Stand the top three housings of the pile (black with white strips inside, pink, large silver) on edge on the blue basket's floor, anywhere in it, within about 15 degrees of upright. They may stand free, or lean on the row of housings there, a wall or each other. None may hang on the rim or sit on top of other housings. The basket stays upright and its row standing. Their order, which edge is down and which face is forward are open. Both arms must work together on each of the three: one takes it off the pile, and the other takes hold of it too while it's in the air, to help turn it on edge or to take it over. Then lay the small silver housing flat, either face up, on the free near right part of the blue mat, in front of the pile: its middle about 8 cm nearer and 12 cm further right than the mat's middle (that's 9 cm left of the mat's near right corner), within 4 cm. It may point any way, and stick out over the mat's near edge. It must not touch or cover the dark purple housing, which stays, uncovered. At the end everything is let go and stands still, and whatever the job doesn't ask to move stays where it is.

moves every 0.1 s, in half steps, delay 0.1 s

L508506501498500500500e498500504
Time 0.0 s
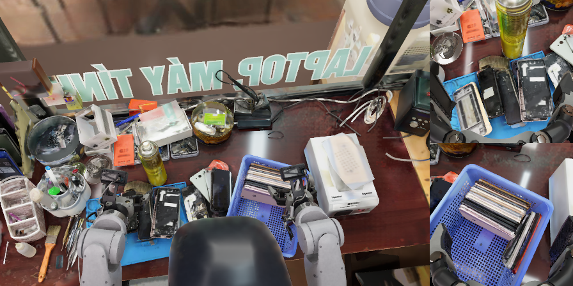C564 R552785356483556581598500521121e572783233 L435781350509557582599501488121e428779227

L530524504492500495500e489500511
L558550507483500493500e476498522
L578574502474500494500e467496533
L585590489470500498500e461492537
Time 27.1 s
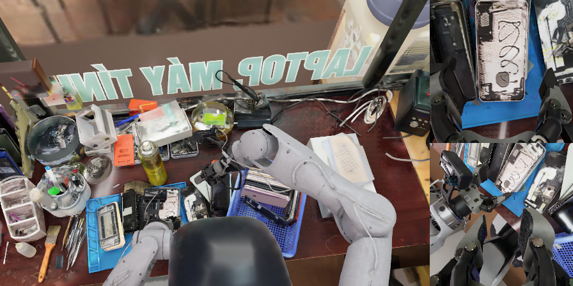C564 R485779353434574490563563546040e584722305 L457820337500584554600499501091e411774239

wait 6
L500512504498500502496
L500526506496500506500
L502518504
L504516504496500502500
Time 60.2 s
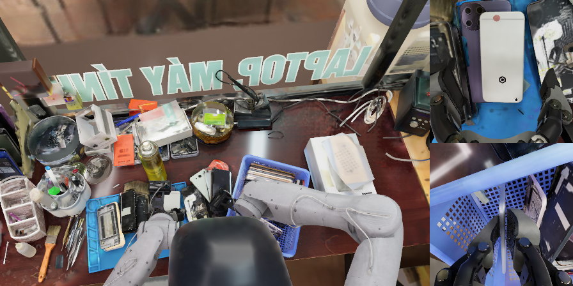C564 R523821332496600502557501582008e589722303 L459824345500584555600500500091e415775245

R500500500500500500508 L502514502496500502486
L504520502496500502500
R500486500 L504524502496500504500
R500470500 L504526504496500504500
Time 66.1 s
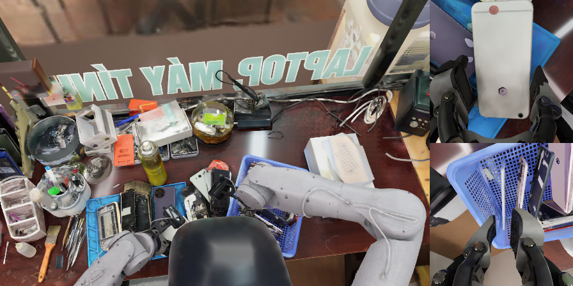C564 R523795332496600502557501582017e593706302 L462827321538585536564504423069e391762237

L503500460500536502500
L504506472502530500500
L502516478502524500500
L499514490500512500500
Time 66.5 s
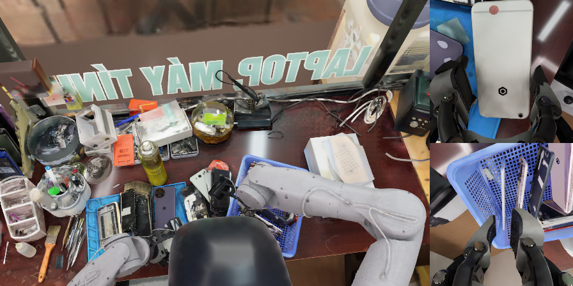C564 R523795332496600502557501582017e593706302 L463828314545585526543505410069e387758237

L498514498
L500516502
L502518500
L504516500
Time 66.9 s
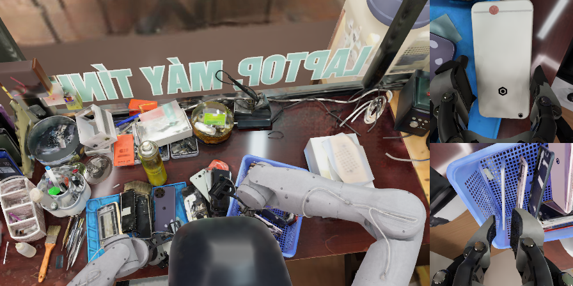C564 R523795332496600502557501582017e593706302 L463831313545586525541505409069e387757237

L504516500
L504514500
L502514500
L502512500
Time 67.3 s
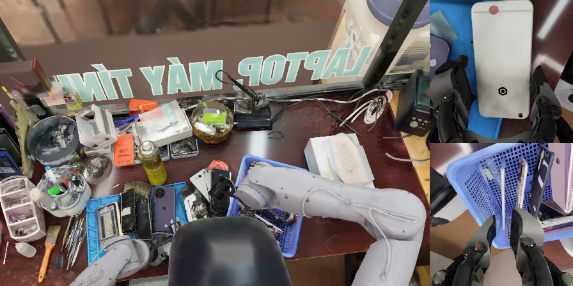C564 R523795332496600502557501582017e593706302 L463834313546586525541505409069e388758237

L502506500
L502504498
L502504498
L502504498
L502504498
L502504498
L502504498
L502504498
L502504498500502502514
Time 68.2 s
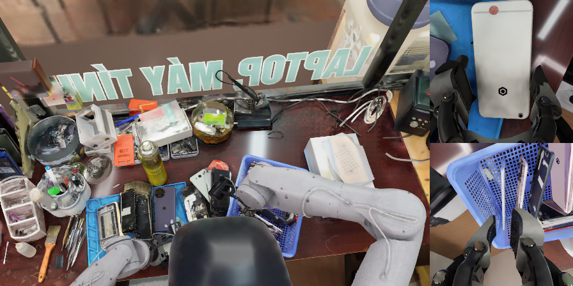C564 R523795332496600502557501582017e593706302 L463835313546585525541505409069e388759237

L502504498500502502514
L502502498500500500511
hold
hold
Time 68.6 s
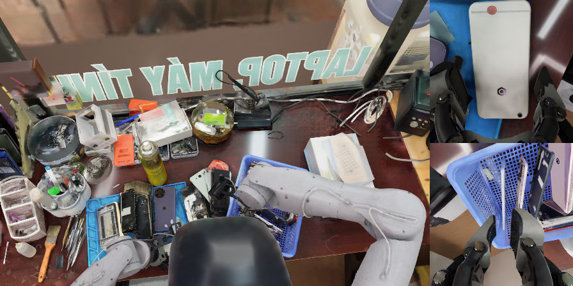C564 R523795332496600502557501582017e593706302 L463835313546586525540505408080e388759237

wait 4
L500486500
L500472500
L500446502
L500428502
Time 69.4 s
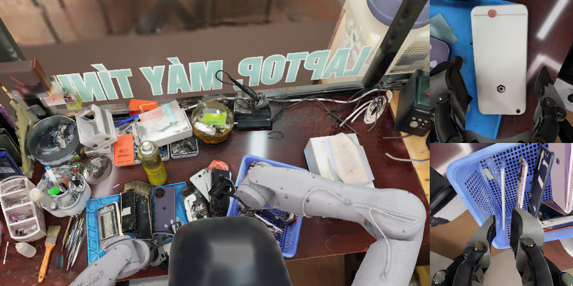C564 R523795332496600502557501582017e593706302 L463832312546586524540505409080e387758237

L500434504
L498452506
L498476504
L500490506
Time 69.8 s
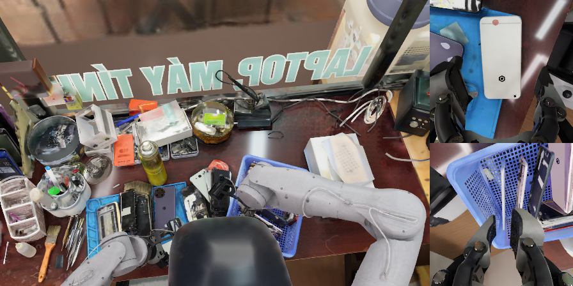C564 R523795332496600502557501582017e593706302 L463821312546586524540505409080e384755237

L500496504
L500498504
hold
hold
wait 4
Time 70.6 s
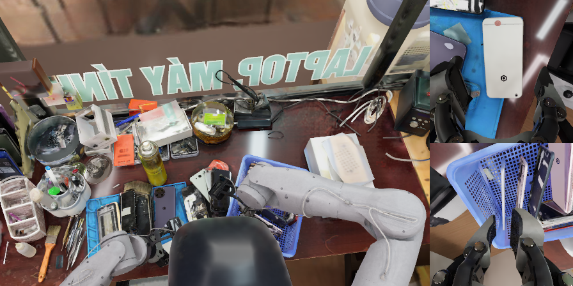C564 R523795332496600502557501582017e593706302 L463821313546585525540505409080e384754238

hold
hold
hold
hold
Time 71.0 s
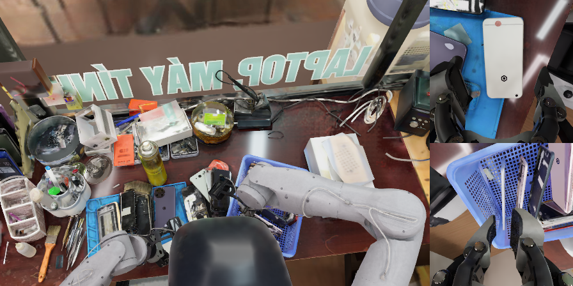C564 R523795332496600502557501582017e593706302 L463821313546585525540505409080e384754238

hold
hold
hold
hold
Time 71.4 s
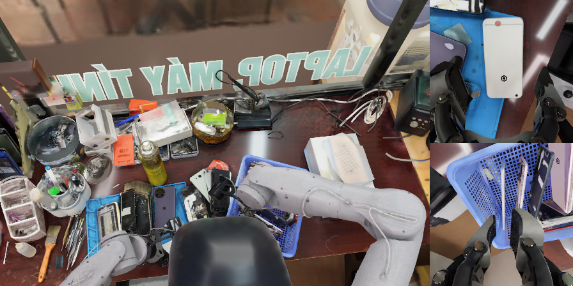C564 R523795332496600502557501582017e593706302 L463821313546585525540505409080e384754238

hold
hold
hold
hold
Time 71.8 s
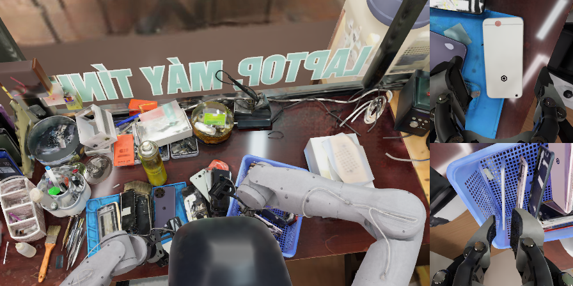C564 R523795332496600502557501582017e593706302 L463821313546585525540505409080e384754238

done
